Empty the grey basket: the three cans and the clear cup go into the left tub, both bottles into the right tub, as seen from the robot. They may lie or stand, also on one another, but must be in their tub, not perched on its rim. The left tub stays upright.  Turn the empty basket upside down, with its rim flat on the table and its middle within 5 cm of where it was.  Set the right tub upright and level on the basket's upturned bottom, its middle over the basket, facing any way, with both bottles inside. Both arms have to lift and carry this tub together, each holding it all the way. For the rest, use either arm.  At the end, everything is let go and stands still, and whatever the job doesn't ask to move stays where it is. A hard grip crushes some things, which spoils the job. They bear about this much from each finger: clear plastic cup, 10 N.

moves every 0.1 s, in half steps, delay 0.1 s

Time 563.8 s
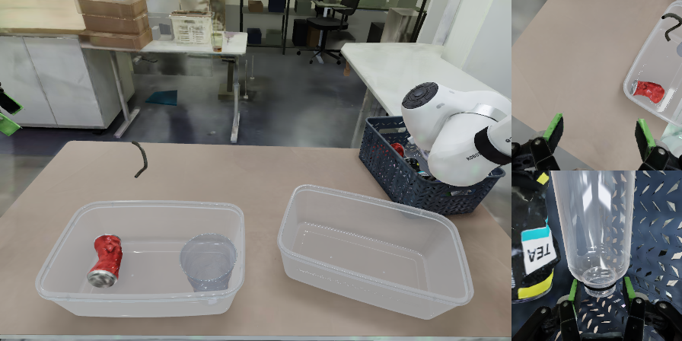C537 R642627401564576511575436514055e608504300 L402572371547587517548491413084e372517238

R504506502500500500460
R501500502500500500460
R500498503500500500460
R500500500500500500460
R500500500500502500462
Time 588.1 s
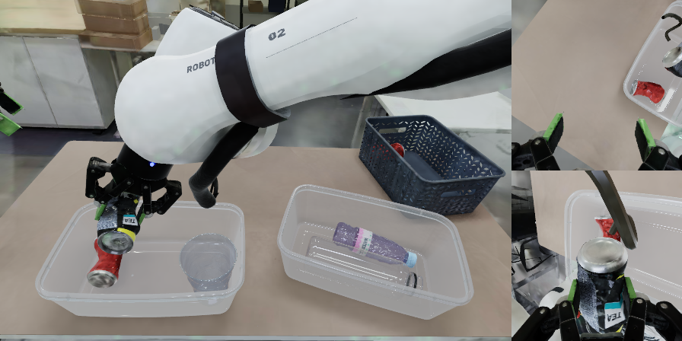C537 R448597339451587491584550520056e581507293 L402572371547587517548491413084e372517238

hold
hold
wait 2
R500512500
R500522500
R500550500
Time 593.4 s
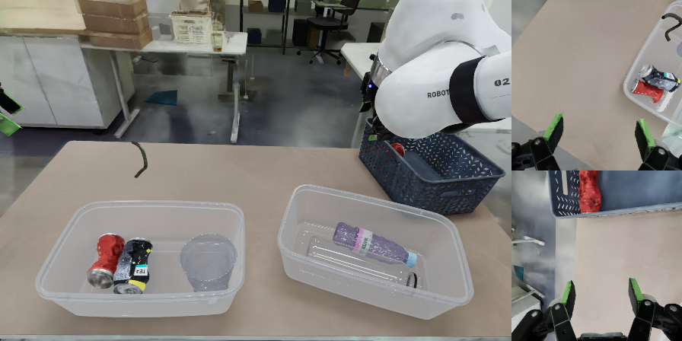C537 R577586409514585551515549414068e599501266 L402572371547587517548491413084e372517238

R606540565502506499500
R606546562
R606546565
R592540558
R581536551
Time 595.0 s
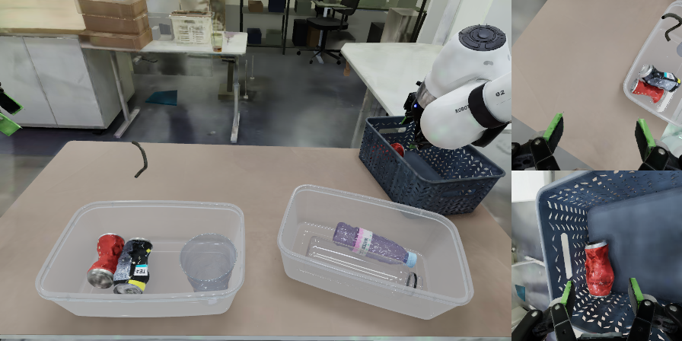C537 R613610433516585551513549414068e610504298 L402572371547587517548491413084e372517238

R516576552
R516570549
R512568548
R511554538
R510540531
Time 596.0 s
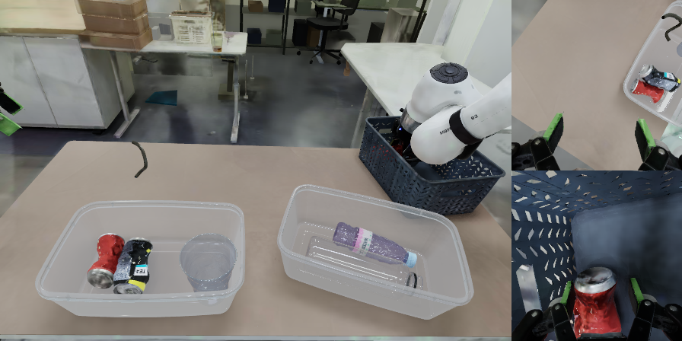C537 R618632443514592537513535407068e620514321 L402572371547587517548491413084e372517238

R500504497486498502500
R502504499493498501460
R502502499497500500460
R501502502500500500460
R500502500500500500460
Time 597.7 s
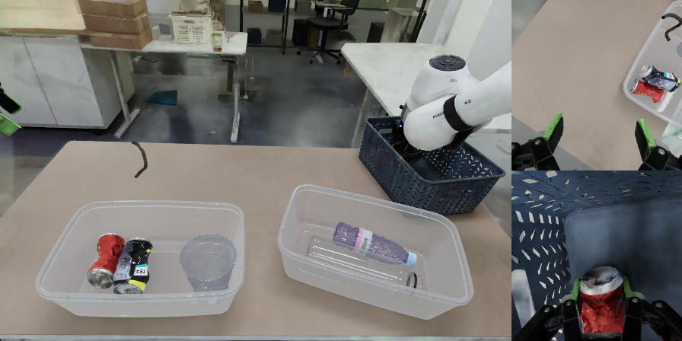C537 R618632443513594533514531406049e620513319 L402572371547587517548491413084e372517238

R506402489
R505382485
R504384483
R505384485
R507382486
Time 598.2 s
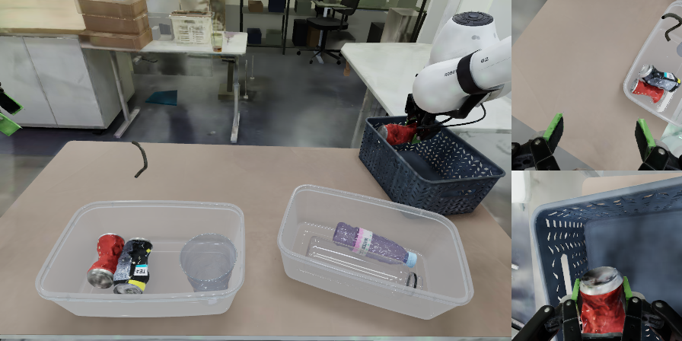C537 R621605440514593533514531406049e615507307 L402572371547587517548491413084e372517238

R497388484
R491396481498496501490
R464424470498488501490
R442446460497484500490
R406482446497476500490
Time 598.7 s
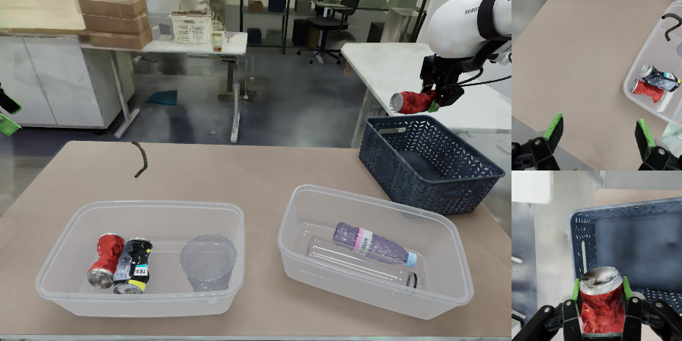C537 R613582433511594533523530407049e607502292 L402572371547587517548491413084e372517238

R390498439499470498490
R380510434499468498490
R381508436499468498490
R383508437497468500490
R383508437499468498490
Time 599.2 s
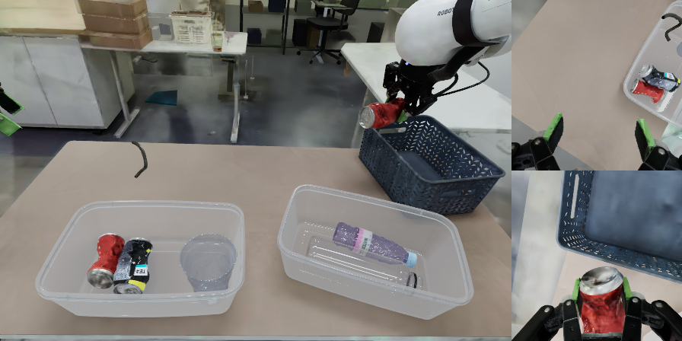C537 R586584418504594533547527416049e600501281 L402572371547587517548491413084e372517238

R381510436499468498490
R380508437499466498490
R383508437497466500490
R383508437497468500490
R381508436499468498490
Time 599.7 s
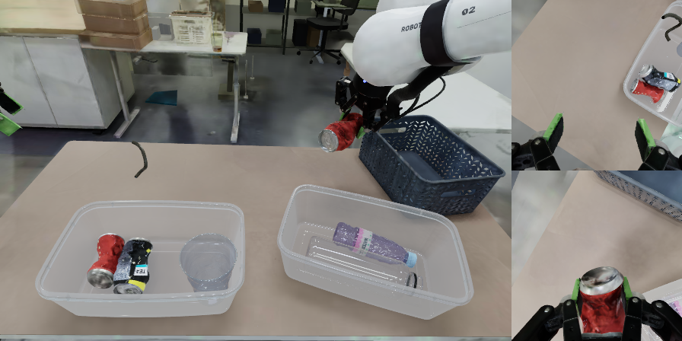C537 R555588402496595531570524433049e597501272 L402572371547587517548491413084e372517238

R381508436497468497490
R381508436497468497490
R383510437496468498490
R381508439497468500490
R381508439497468500490
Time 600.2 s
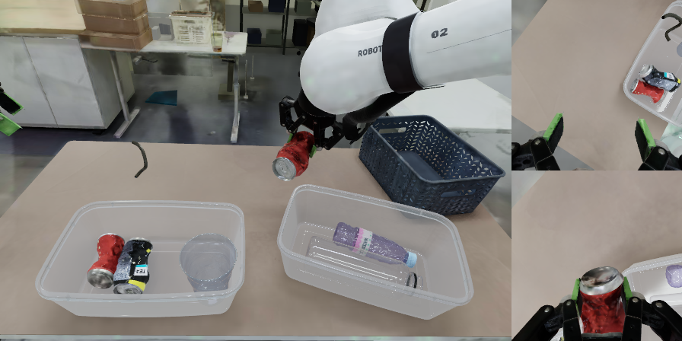C537 R522592384490596526589521459049e595501273 L402572371547587517548491413084e372517238

R378508438497468500490
R380508440497468497490
R381510442497466497490
R381508439497468497490
R380508437496468498490
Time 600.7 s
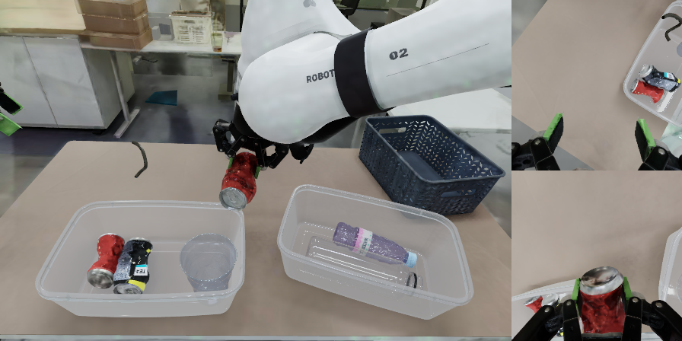C537 R494595369485597521597518485049e593502282 L402572371547587517548491413084e372517238

R381508439497468497490
R393506450497472497490
R406504455497476497490
R436500468499484498490
R460498479499492498490
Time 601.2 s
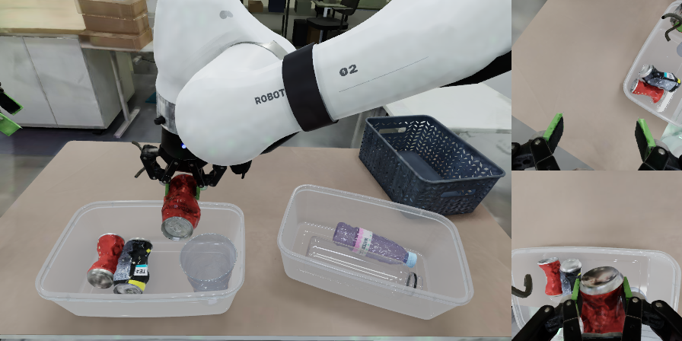C537 R469598356482597515598517508049e588506298 L402572371547587517548491413084e372517238

R486496493
R492494497
R497494500
R499494498
R499494498
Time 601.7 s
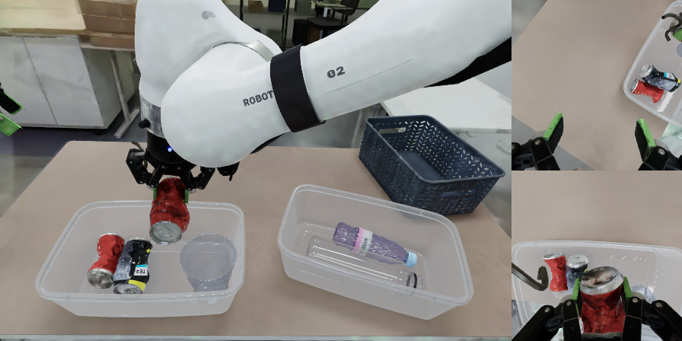C537 R467598355483597515598516509049e587507301 L402572371547587517548491413084e372517238

R499494498
R499494498
R497494497
R499496498
R500498497
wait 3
R499512498
R500524500
R498554501
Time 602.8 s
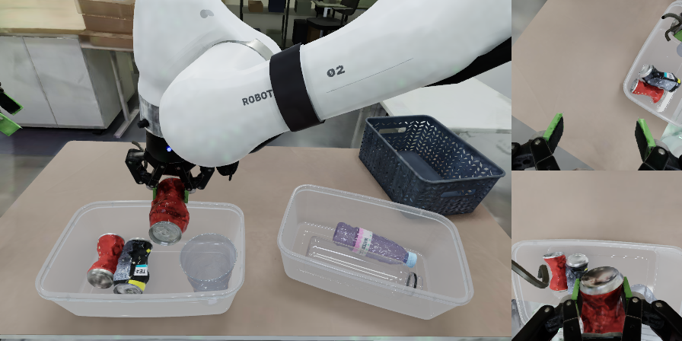C537 R468599355483598514598516509049e586508302 L402572371547587517548491413084e372517238

R497576503
R497592500
R498594501
R503594500
R495580504
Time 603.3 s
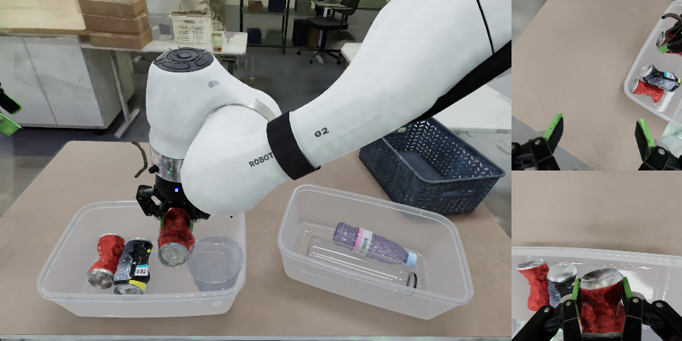C537 R468621354483598514598516509049e583512308 L402572371547587517548491413084e372517238

R497556503
R496540501
R496522501
R498516501
R498508501501502502514
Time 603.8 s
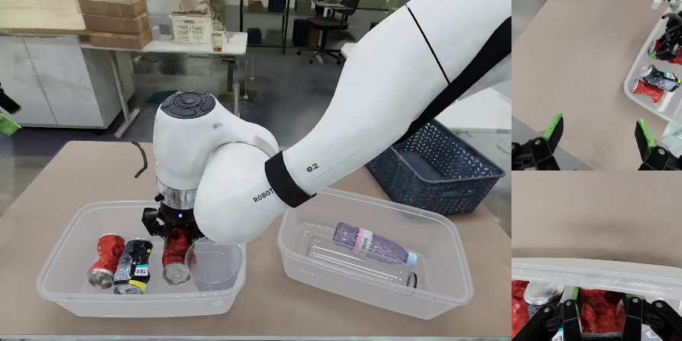C537 R468631355483598514598516509049e580515313 L402572371547587517548491413084e372517238

R498504501501502502512
R497502500500500500512
R498502501500500500506
hold
hold
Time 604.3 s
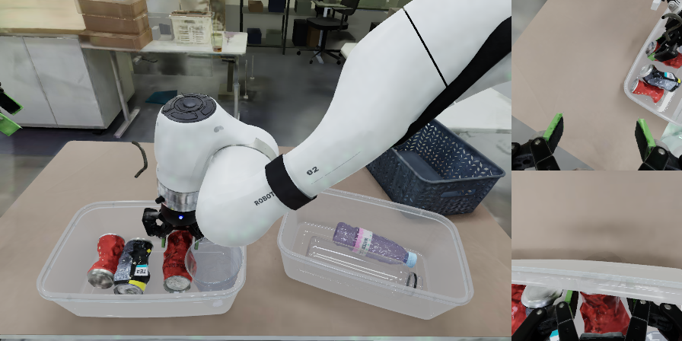C537 R468631355483597515598516508061e580514312 L402572371547587517548491413084e372517238

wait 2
R500488497
R502474496
R509440492
R515418490
R516392491
R513384491
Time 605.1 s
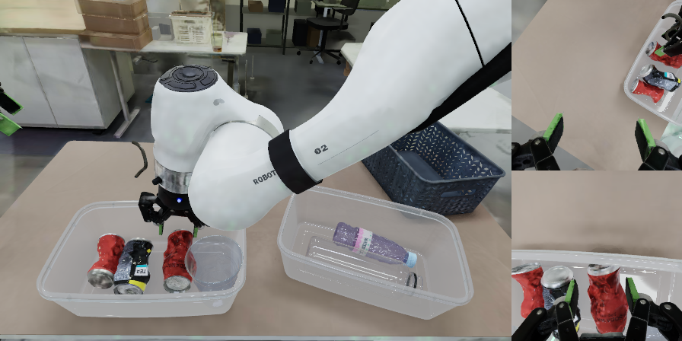C537 R469615354482597516598516508061e584510305 L402572371547587517548491413084e372517238

R532400507497498497500
R553424518
R585464538496498495500
R603484546495498494500
R617498553495498494480
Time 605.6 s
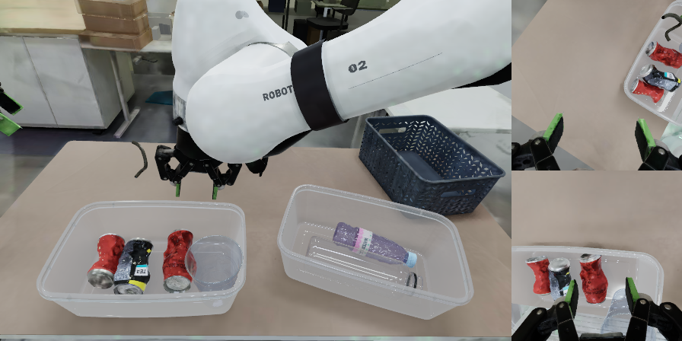C537 R485598361486598513599513509061e591503290 L402572371547587517548491413084e372517238

R614498555496496495480
R615500554496496493482
R614500552496496493492
R614500555495498494500
R616500555496498495500
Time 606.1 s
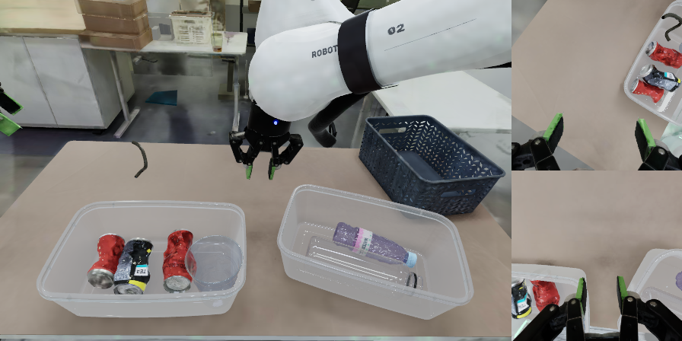C537 R514598376491599510599508511040e596501282 L402572371547587517548491413084e372517238

R615500554496496493500
R614498552496496493500
R612498554496498493500
R615498557496498493500
R614498555496496493500
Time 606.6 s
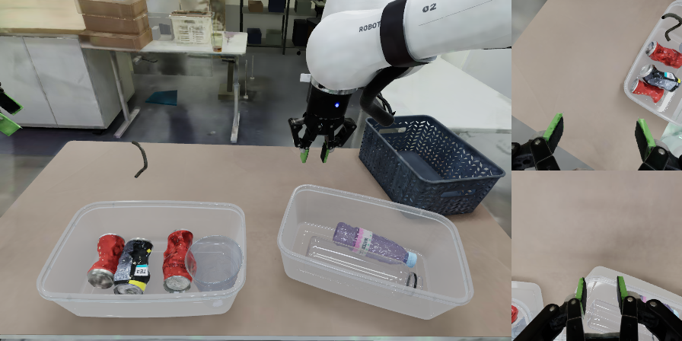C537 R544597391497600507599502513040e599501284 L402572371547587517548491413084e372517238

R611498558495496494500
R612498559495498494500
R611498558496498493500
R612498557496496493500
R611498555496496493500
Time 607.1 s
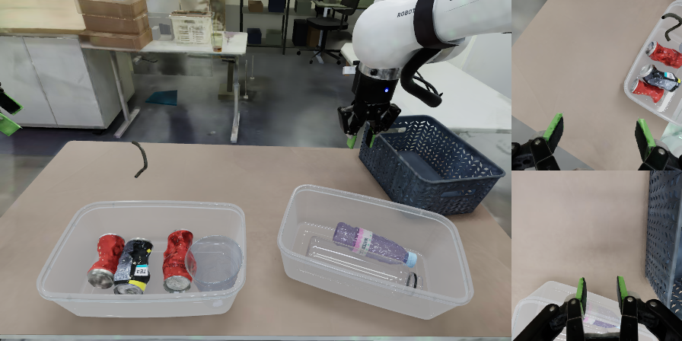C537 R577597408504600503599496515040e603502292 L402572371547587517548491413084e372517238

R600498551495498494500
R585500546496498495500
R553498528
R533498517
R511498504
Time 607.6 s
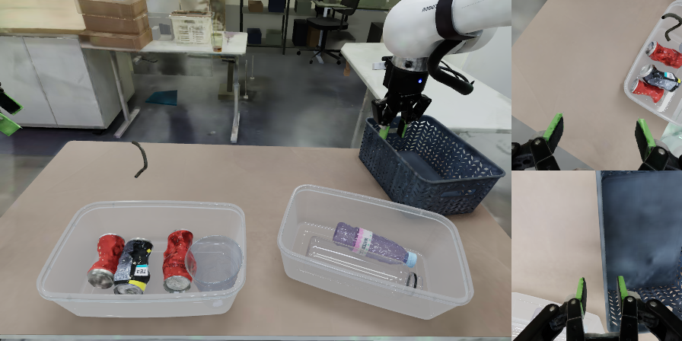C537 R593597416506600502598494516040e606503299 L402572371547587517548491413084e372517238

hold
hold
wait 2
R502520499
R504542499499498498500
R506562500
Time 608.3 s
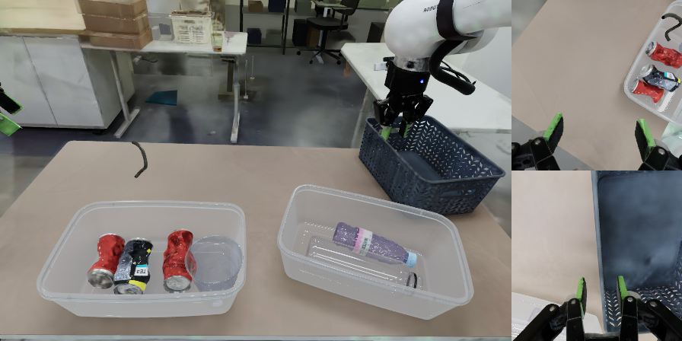C537 R594600416507600501598493517040e607504300 L402572371547587517548491413084e372517238

R504562502
R503544500
R503528500
R501516502
R501512502
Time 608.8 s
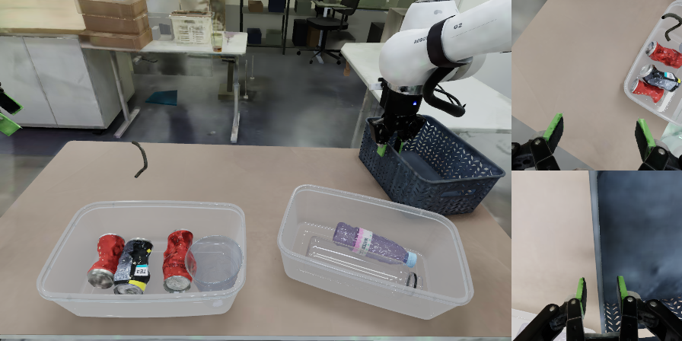C537 R595611416507600501598493518040e607505304 L402572371547587517548491413084e372517238

R500508500502500499460
R500504500502500499460
R499500498500502500463
R500500497500502500473
R500500497500500500482
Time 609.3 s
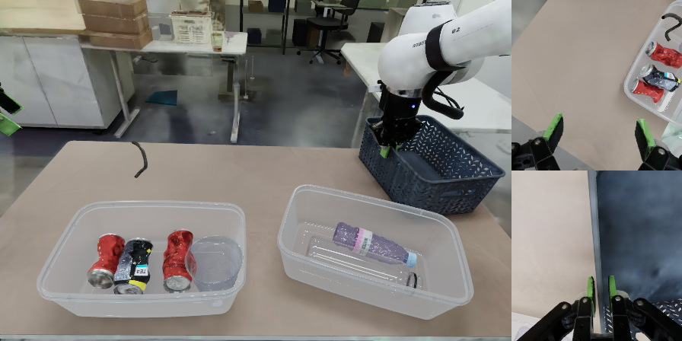C537 R595612416507600501598493517009e607505304 L402572371547587517548491413084e372517238

R499500498501500502492
R499500498501500502495
R499500498501500502495
R499488498500500503495
R496478498
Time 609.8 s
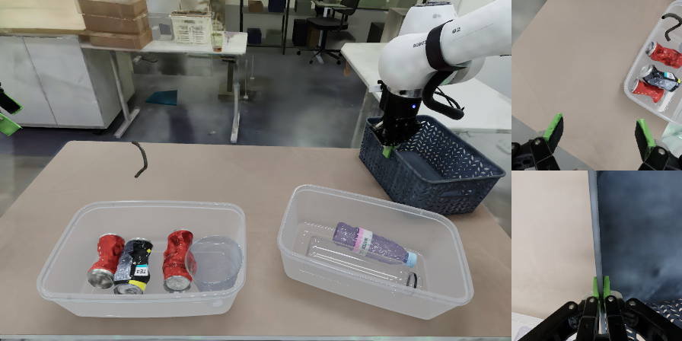C537 R595612416506600501598493517005e607505303 L402572371547587517548491413084e372517238

R496450498499500511495
R496428498497502518495
R499410498495504528495
R499408498493504532495
R497416503494508542495
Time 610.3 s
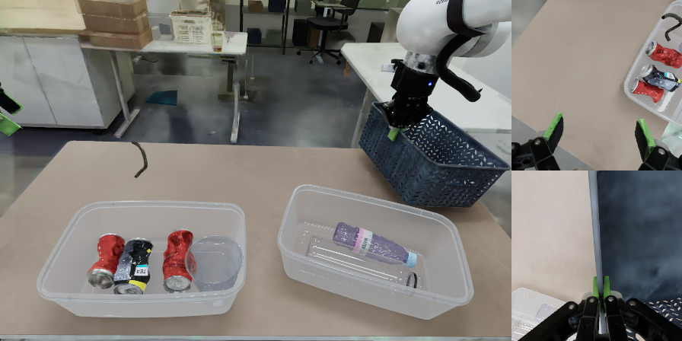C537 R593594416488599499598512515005e609504300 L402572371547587517548491413084e372517238

R501424502493510551495
R503434503496512556495
R502440506496512559495
R502452509497514558495
R505460509499514557495
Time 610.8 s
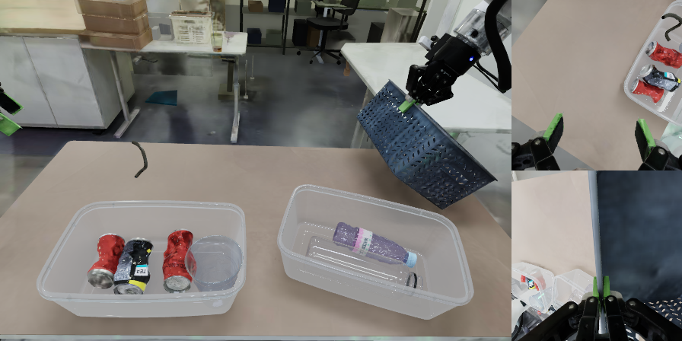C537 R594578417442581499581558502005e614504301 L402572371547587517548491413084e372517238

R508472509501514557495
R507476508503514558495
R509488508506516559495
R511496509507518557495
R509502508507516557495
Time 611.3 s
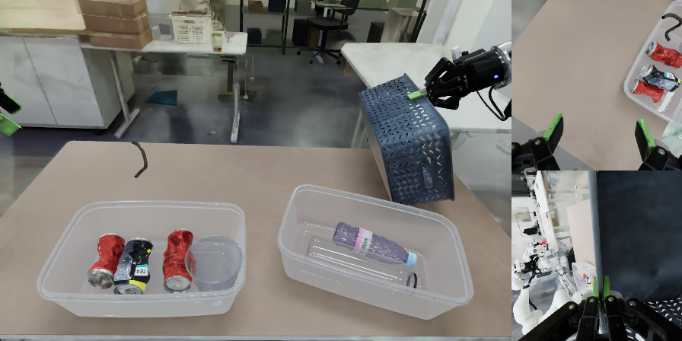C537 R597574420410542512542591495005e621507306 L402572371547587517548491413084e372517238

R512504508508514559495
R515506508511512559495
R518510506513512558495
R531514499512508551495
R544518493511506546495
